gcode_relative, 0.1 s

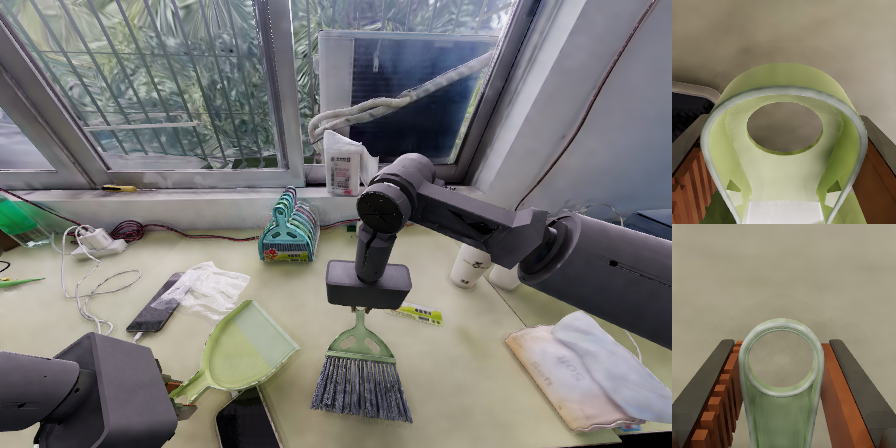R 586 -56 62, 17 -2 -98, -10 -100 0, 23. L 436 239 64, 16 -15 -98, 64 77 -1, 37. Base. Camera 358 2 458, 81 -1 -59, -1 -100 1

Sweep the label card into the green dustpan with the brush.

T1 G91 G1 X0.0 Y0.0 Z0.0 A0.0 B0.0 C0.0 S0.0
T2 G91 G1 X0.0 Y0.0 Z0.0 A0.0 B0.0 C0.0 S0.0
M100 (base) -2.6 -4.3 0.4
